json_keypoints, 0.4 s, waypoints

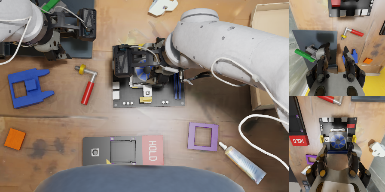R 421 -6 102, -3 38 -92, 100 9 0, 68. L 456 202 112, 2 -29 -96, -100 -8 0, 40. Camera 197 -6 1036, 16 1 -99, 6 -100 0
{"right": {"points": [424.6, -51.2, 212.7, 377.1, -9.5, 101.6, 464.7, -1.6, 102.0]}, "left": {"points": [453.5, 236.3, 227.3, 426.4, 199.2, 112.4, 486.4, 204.2, 112.4]}}

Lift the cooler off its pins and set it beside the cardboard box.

{"right": {"points": [422.7, -43.9, 169.3, 365.2, -3.2, 58.0, 473.3, 6.3, 58.6]}, "left": {"points": [453.7, 236.2, 227.3, 426.0, 198.9, 112.5, 487.3, 204.0, 112.5]}}
